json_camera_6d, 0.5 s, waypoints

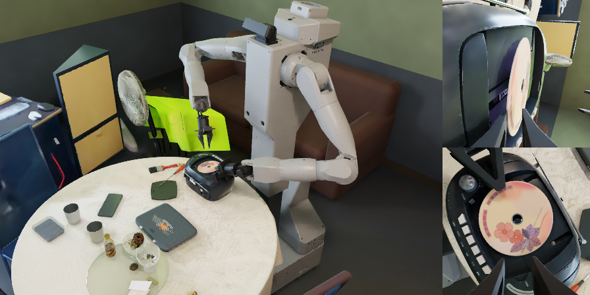R -76 -5 2026, 12 99 7, -97 14 -21, 25. L -20 107 1984, -63 2 78, -34 -91 -25, 14. Camera 1364, 0 -83 -56
{"right": {"position": [-0.076, -0.005, 2.026], "rotation": [0.220, 0.040, -0.975, -0.968, 0.135, -0.213], "gripper": 0.025}, "left": {"position": [-0.020, 0.107, 1.984], "rotation": [-0.699, 0.421, -0.577, -0.336, -0.907, -0.254], "gripper": 0.014}}

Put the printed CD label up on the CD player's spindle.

{"right": {"position": [-0.077, -0.005, 2.026], "rotation": [0.217, 0.039, -0.975, -0.967, 0.148, -0.209], "gripper": 0.024}, "left": {"position": [-0.012, 0.101, 1.971], "rotation": [-0.706, 0.413, -0.576, -0.412, -0.900, -0.140], "gripper": 0.054}}
